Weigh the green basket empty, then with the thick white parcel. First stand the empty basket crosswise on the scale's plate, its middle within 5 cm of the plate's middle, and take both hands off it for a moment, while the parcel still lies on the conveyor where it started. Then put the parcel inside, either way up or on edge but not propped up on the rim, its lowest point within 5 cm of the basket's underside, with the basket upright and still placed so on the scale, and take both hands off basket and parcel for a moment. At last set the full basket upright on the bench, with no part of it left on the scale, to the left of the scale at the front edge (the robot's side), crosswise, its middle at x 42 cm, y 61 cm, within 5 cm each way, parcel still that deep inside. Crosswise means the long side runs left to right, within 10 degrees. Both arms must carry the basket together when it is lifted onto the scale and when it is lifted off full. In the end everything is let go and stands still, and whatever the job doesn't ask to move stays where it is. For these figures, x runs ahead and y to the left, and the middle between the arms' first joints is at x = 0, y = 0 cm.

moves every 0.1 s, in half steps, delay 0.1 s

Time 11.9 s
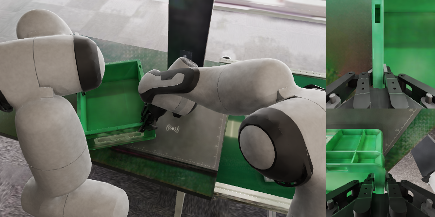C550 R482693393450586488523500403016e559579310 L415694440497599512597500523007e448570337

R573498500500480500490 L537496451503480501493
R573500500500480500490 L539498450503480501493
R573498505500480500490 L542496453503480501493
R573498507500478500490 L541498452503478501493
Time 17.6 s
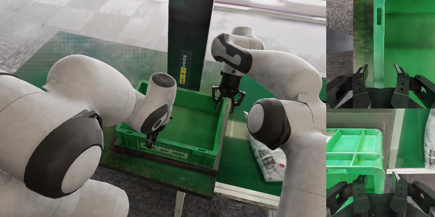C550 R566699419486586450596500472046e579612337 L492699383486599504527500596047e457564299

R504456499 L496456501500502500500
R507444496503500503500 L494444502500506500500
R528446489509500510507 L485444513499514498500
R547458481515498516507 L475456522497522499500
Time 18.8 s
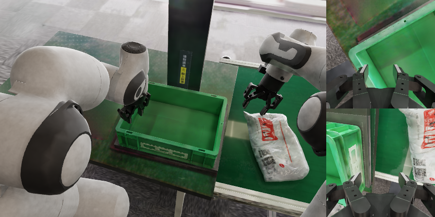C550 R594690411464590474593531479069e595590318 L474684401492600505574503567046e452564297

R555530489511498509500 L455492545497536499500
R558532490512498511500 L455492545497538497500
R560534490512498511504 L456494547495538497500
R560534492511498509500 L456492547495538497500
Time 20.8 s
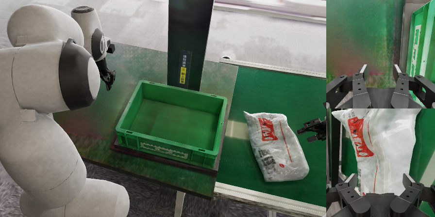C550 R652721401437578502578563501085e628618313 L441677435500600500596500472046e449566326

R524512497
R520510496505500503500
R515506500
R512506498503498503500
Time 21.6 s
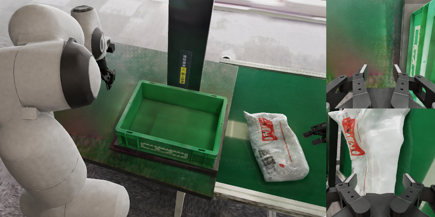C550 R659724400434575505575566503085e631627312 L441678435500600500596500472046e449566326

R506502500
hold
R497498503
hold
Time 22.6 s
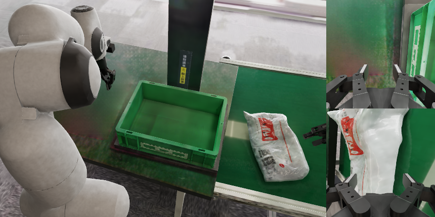C550 R658727399434575505575566504085e631628312 L441678435500600500596500471046e449566326

R468538504
R478524503
R479522500
R484518501
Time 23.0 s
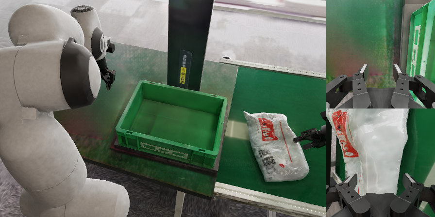C550 R652734400434575505575566504085e630628313 L441678435500600500596500471046e449566326

R488512502
R494504502500500500460
R496502501501500502460
R498502501500500500460
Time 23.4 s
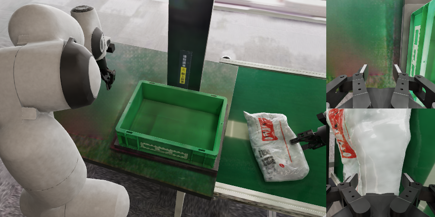C550 R650737400434575505575566504077e630628313 L441678435500600500596500471046e449566326

R498502501500500500460
R498502501500500500460
R498502501500500500460
R500502500500500500460
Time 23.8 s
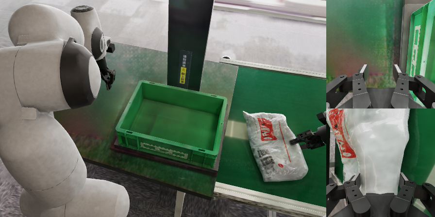C550 R649736400434575505575566504067e630628313 L441678435500600500596500471046e449566326

hold
R500494500
R502486499
R504462499
R506440498
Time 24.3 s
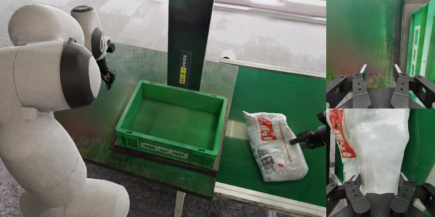C550 R650735400434575505575566504067e630626313 L441678435500600500596500471046e449566326

R505422496
R505424494
R501456496
R497484499
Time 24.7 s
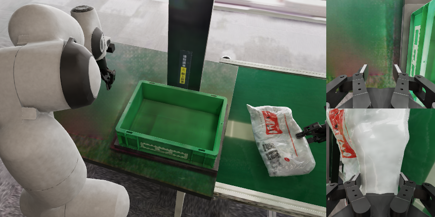C550 R651722400434575505575566504067e629620311 L441678435500600500596500471046e449566326

R496502499
hold
R501492502
R500494500
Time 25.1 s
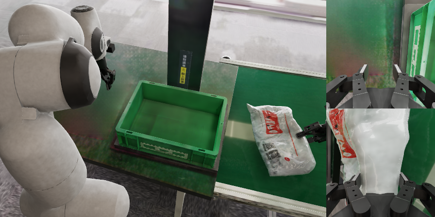C550 R651722400434575505575566504067e629619311 L441678435500600500596500471046e449566326

hold
hold
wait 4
R501486502501502497490
R501474502501504496490
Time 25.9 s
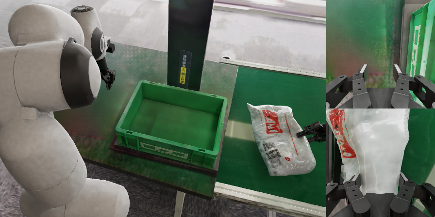C550 R651721400434575505575566504066e629618310 L441678435500600500596500471046e449566326

R503442503499506490490
R503420503498508486490
R504398505498512482490
R501392504498514482490
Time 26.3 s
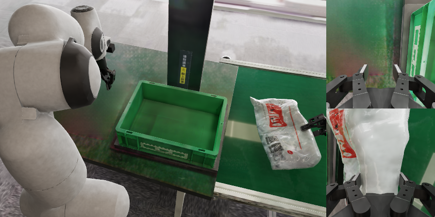C550 R652708401440580508580560499066e625608308 L441678435500600500596500471046e449566326

R502394506498514482490
R502396506497514482490
R489404505497516482490
R476412503495518483490
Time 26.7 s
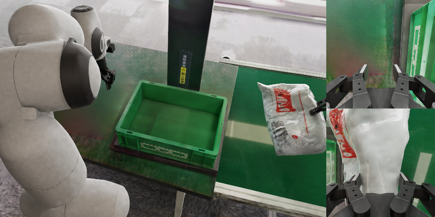C550 R652685403452587513586549490066e616592302 L441678435500600500596500471046e449566326

R454436502495520485490
R442454501494520487490
R437472499495520489490
R437472499495520491490
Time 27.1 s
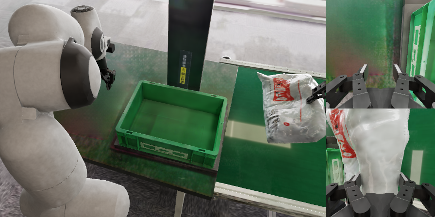C550 R643672404463592515588540475066e603580297 L441678435500600500596500471046e449566326

R439472498496520493490
R437474499496520493490
R437474501498518492490
R437474501497518490490
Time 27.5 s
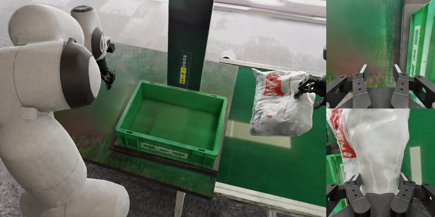C550 R629666404470594516586534462066e592573293 L441678435500600500596500471046e449566326

R439472498495520491490
R439472498495520491490
R439474498495520491490
R439474498495520491490
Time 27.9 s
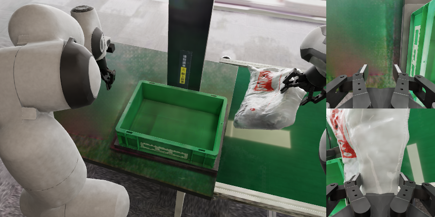C550 R616660404477596517581528449066e583568288 L441678435500600500596500471046e449566326

R439474500495518491490
R439472500496518493490
R441472499496520493490
R441472497495520491490
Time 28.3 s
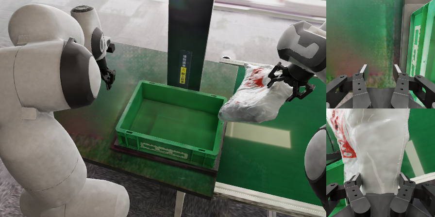C550 R602654404484597516574522437066e575566283 L441678435500600500596500471046e449566326

R439472498495520491490
R437474499495520491490
R439476500496520493490
R437482501496522493490
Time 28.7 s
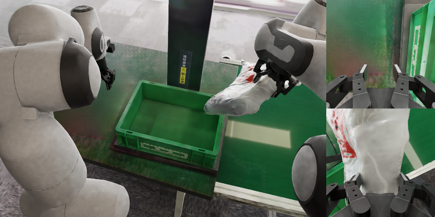C550 R588649404491599514565516426066e569565280 L441678435500600500596500471046e449566326

R435486501498524494490
R435488501498524494490
R436496503500524494490
R436504503501526496490
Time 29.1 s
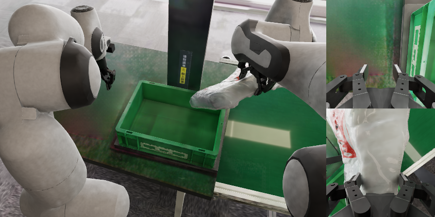C550 R574647404497599513552512415066e566565278 L441678435500600500596500471046e449566326

R434510504501528497490
R435510506501528497490
R435508508501528496490
R433508508501528497490
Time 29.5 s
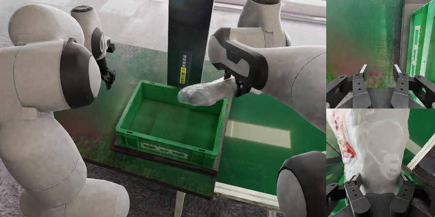C550 R560648404501599513533512406066e564565278 L441678435500600500596500471046e449566326

R435508508501528497490
R435508508503528497490
R433510508501528497490
R431510507501528497490
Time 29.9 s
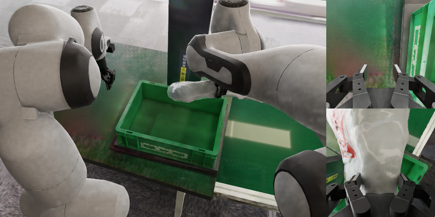C550 R545651405505599513513512402066e563566281 L441678435500600500596500471046e449566326

R435508508501528497490
R433506508501526496490
R433508506503526495490
R433510506505528496490
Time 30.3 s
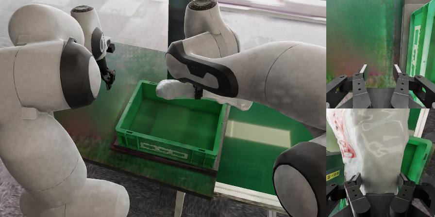C550 R531653406509599512493512401066e564567287 L441678435500600500596500471046e449566326

R437518501511524496490
R439524498515522493490
R443532492524518490490
R445538490528514489490
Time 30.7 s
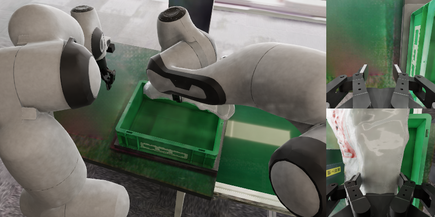C550 R517657405515597518476521405066e563568291 L441678435500600500596500471046e449566326

R452544486532512490490
R456544486532512490490
R465552490529510491490
R473560494520506492490
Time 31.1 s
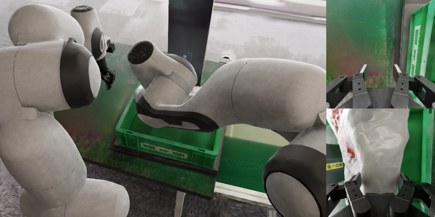C550 R507666402524590536470542414066e560569291 L441678435500600500596500471046e449566326

R488566502513504496490
R495564506508502500490
R501552502
R496542499
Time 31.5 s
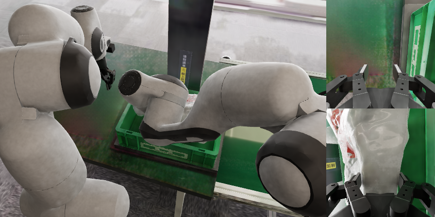C550 R504680401527587542469549419066e559571297 L441678435500600500596500471046e449566326

R496530499
R498528501
R498528501498500501490
R498526501496500501490
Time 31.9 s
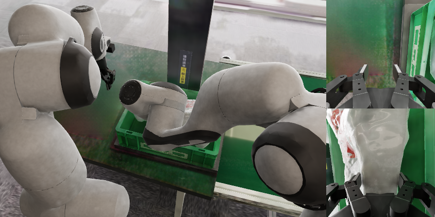C550 R504687400527587542469549419065e559573302 L441678435500600500596500471046e449566326

R497516503
R499512504498500501490
R499512503498500501490
R499514503496500501490
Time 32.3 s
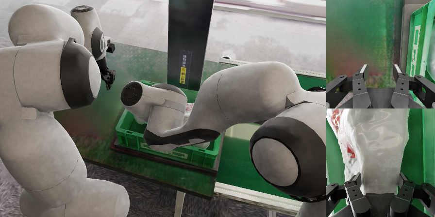C550 R504691400527588540468547418065e560575304 L441678435500600500596500471046e449566326

R499512503
R499510504496500501490
R499512504494500502490
R499510504
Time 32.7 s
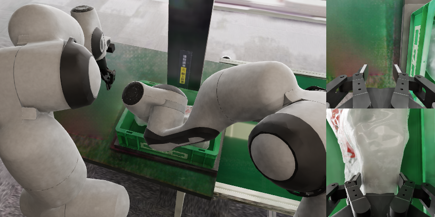C550 R504693400526589537467544416065e560576306 L441678435500600500596500471046e449566326

R499504504
hold
hold
hold
R500502500500498500520
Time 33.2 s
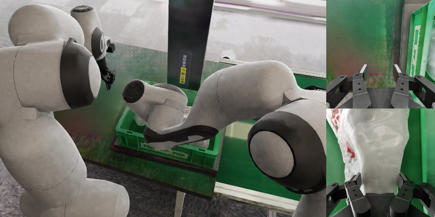C550 R504694401526590536467543416065e560577307 L441678435500600500596500471046e449566326

R500502500500498500520
R500502500500498500520
R501500502501500502513
hold
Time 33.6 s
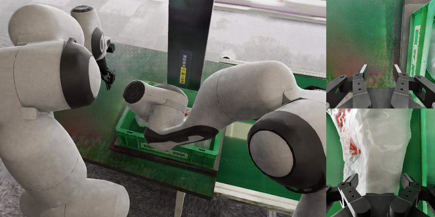C550 R504694401526590536468543416083e560577308 L441678435500600500596500471046e449566326

hold
hold
hold
hold
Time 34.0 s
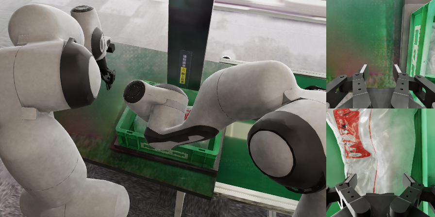C550 R504694401525590536468543416085e560577307 L441678435500600500596500471046e449566326

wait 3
R499490498
R499480498
R499458498
R501442497
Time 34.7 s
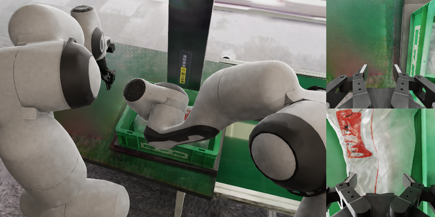C550 R504691401525590536467543416085e560575305 L441678435500600500596500471046e449566326

R510440497497492497500
R516448497494486495500
R530474497492478496490
R537488499492472494490
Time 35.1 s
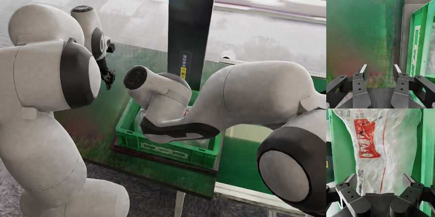C550 R506680401524590536475542413083e560571298 L441678435500600500596500471046e449566326

R543500497492468494485
R541502498491466492492
R543500497492464494487
R543502497492466494493
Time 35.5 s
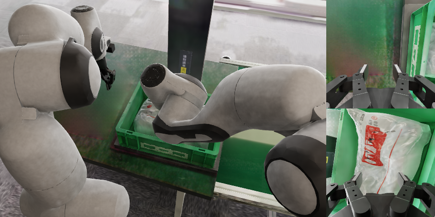C550 R515679400521591536499537407065e562569292 L441678435500600500596500471046e449566326

R543500497492466494487
R541502498491466492492
R541500498491466492487
R544502499491464492493
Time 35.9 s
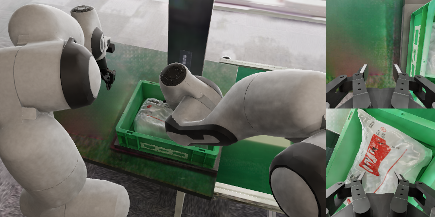C550 R524680400517592535525531408050e563567287 L441678435500600500596500471046e449566326

R544502499492464494491 L506502498
R544504499492466494500 L511504496
R543506497492466494500 L522506491
R541506498491466492500 L530508489
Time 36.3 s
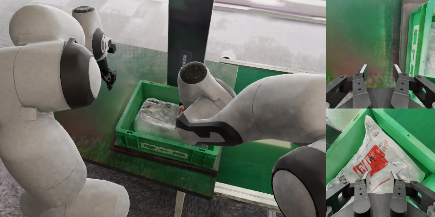C550 R533681400513593533550523416040e563566284 L442678435500600499596500471046e449566326

R544506499491466492500 L540512486
R544506499492466494500 L545516484
R542508500492466494500 L547516483
R544508499492464494500 L547514483
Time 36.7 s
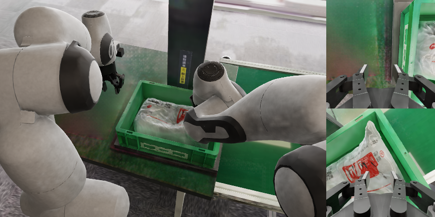C550 R543682399510595530571515431040e564566284 L451681432500600499596499471046e450566325

R537506499492468494500 L540510486501498502495
R535504499492472496500 L532510488501498502495
R529504499494476494500 L526508490501500502495
R525504499494478495500 L522508491
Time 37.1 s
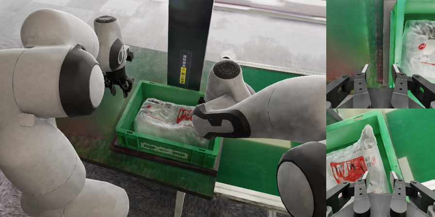C550 R551684399508596527585508448040e565566284 L459683429500600499596500472041e452565324

R525504499494480495500 L523508493
R523504499495482497500 L521508493
R515504502497488497500 L515504495
R509504501497490499500 L511504496
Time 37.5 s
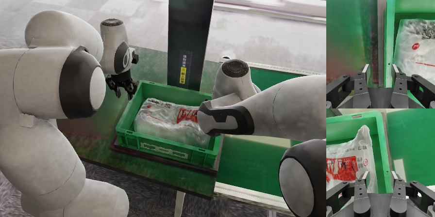C550 R556684399508596525592503460040e566566284 L464685427500600500596500472040e452565323

R511504501497488499500 L511504496
R515504502497488499500 L513504494
R513504502497490499500 L511504495
R509504501497492499500 L510502497
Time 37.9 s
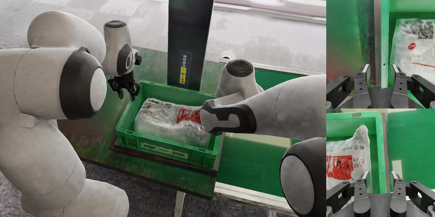C550 R559685399507597524594501467040e567566284 L466685426500600500596500472040e453565323

R509502501497490499500 L510504497
R507500502497494499500 L508502498
hold
hold
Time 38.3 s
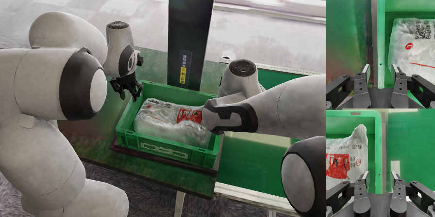C550 R561685398507597523596500472040e567566284 L468686426500600500596500472040e453565323

R496502501
R496502501
hold
hold
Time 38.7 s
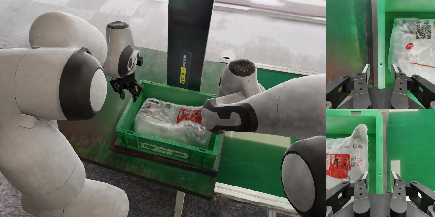C550 R560685399507597523596500472040e567566284 L468686426499600500596500472040e453565323

hold
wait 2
R500526500 L500524500
R500550500500498500500 L499548498502498499500
R499560503501498502495 L500562500501498497494
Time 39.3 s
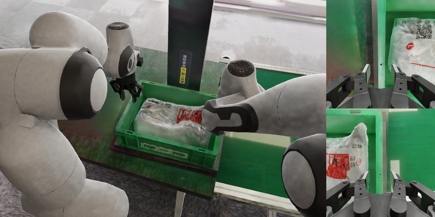C550 R560688398507597523596499472040e568567286 L467688425499600500596501472040e453565324

R502548506501498502495 L501552502499498498494
R502526508502500499494 L499530504499500498494
R500520506 L499522503
R499512504500500500466 L500514500500500500467
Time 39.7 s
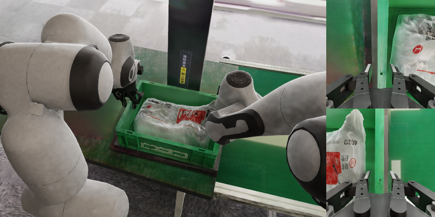C550 R560697399506597523596500473033e573569293 L467697425500600500596500473032e454567330

R501504502500500500468 L500508500500500500468
R501498502500500500472 L501502502500500500472
R500498500500500500481 L501502502500500500481
R502498499499500498485 L499502503500498500485
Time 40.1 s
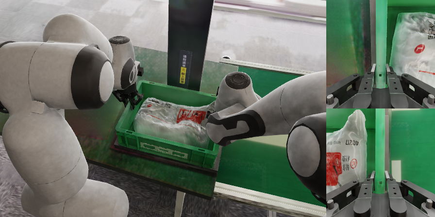C550 R560699400506597523596500472016e574570295 L468699425500600500596500472015e454567330

R502498499499500498485 L499502503500498500485
R502494499500500500485 L498496501500498500485
R502490499 L498492501
R499478498 L496482501
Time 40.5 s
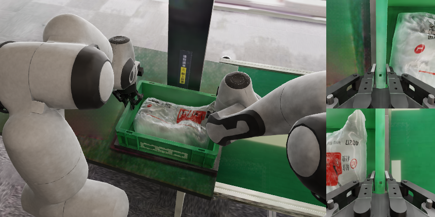C550 R560699400506597523596500472016e573570295 L468698425500600500596500473015e454567330

R497468497 L494472502
R492464496 L490466501
R490468495 L487470498
R495482497 L491484499
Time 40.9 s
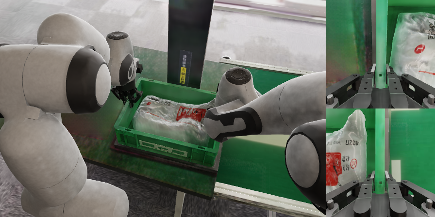C550 R559694399506597523596500472016e571568291 L467694425500600500596500473015e454566327

R499490498 L496492501
R502496499 L499498504
R503496501 L499498504
R503496501 L497496505
R503496501 L497496505
R503496501 L497498505
